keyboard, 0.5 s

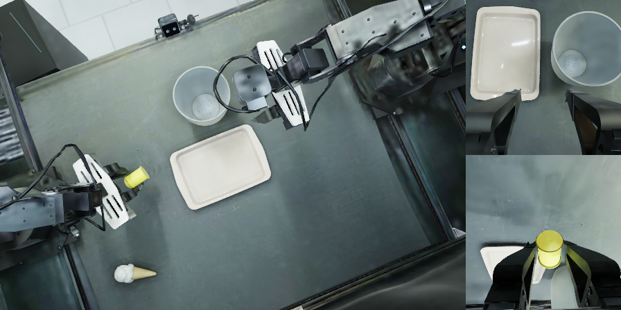R -217 678 19, 23 95 20, -55 -4 83, 27. L 40 579 160, -52 84 -16, -39 -7 92, 48. Camera 744, 1 99 11, 100 -1 0

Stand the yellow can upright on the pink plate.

R> d1 r16 x27 L> r1
